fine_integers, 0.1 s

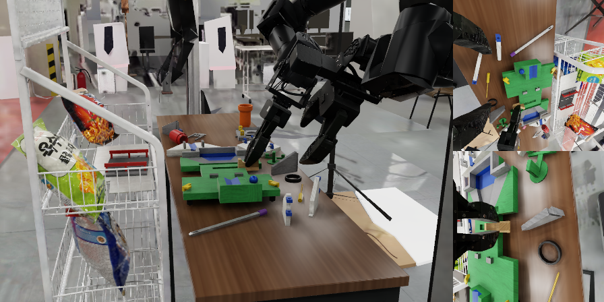R 394 -102 55, 49 0 -87, 10 99 6, 16. L 357 153 162, 31 -56 -77, -28 -82 49, 92. Camera 698 1046 438, -20 -94 -29, -98 21 0
39393,-10222,5477,1538,26264,394,1567,35670,15260,16225,25046,-2480,5140,9180

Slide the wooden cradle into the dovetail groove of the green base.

39798,-10222,5475,1525,26268,408,0,35681,15252,16237,25055,-2486,5143,9180
